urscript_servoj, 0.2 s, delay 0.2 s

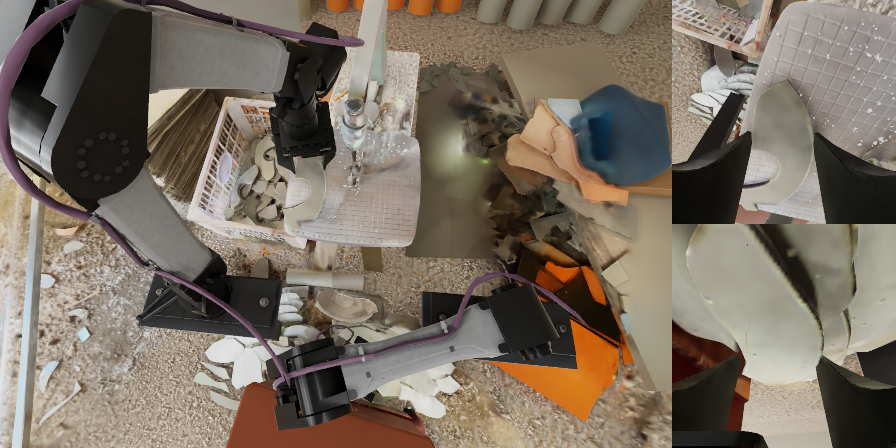R joints 111 187 71 21 -3 46, -98 -74 103, -2 -10 -99, 91 -41 3, 69. L joints -26 97 56 -39 -10 -40, 266 104 521, 23 7 -97, 25 -97 -1, 53. Camera -85 -10 1063, 39 8 -92, 10 -99 -5
servoj([1.9437, 3.2658, 1.2386, 0.3664, -0.0560, 0.7949]) # right
rq_move(54) # right
servoj([-0.4578, 1.6964, 0.9839, -0.6777, -0.1672, -0.6940]) # left
rq_move(98) # left

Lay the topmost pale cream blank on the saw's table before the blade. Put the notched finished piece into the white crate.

servoj([1.9088, 3.0979, 1.0681, 0.3931, -0.0518, 0.7573]) # right
rq_move(89) # right
servoj([-0.4186, 1.6107, 1.0768, -0.8419, -0.1592, -0.6487]) # left
rq_move(134) # left
